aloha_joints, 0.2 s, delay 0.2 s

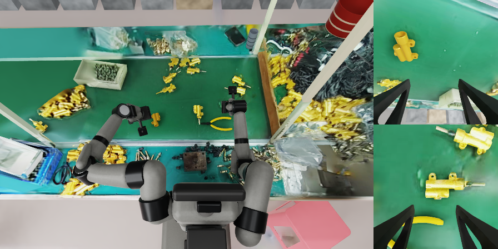R joints -13 0 0 -97 4 78 0, 586 -173 76, 53 4 -85, 6 -100 -1, 62. L joints -32 65 -31 -105 -64 -43 -53, 488 318 124, 36 12 -93, -30 95 0, 72. Camera -114 44 1196, 46 2 -89, 2 -100 -1
[-0.552, 1.142, -0.547, -1.828, -1.123, -0.752, -0.931, 0.80, -0.222, -0.004, 0.001, -1.701, 0.072, 1.353, -0.002, 0.68]

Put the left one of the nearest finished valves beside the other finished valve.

[-0.562, 1.179, -0.538, -1.836, -1.114, -0.772, -0.906, 0.81, -0.222, -0.004, 0.001, -1.701, 0.072, 1.353, -0.002, 0.69]
